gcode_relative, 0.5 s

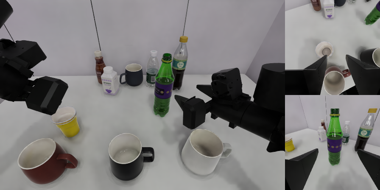R 307 -140 165, 81 54 -23, 55 -83 -1, 86. L 249 212 189, 49 -18 -85, -34 -94 1, 39. Camera 1 -7 404, 78 0 -63, 0 -100 0

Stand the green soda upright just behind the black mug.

T1 G91 G1 X18.9 Y14.8 Z-7.9 A-0.9 B0.8 C0.5 S85.7
T2 G91 G1 X0.0 Y0.0 Z0.0 A0.0 B0.0 C0.0 S40.1
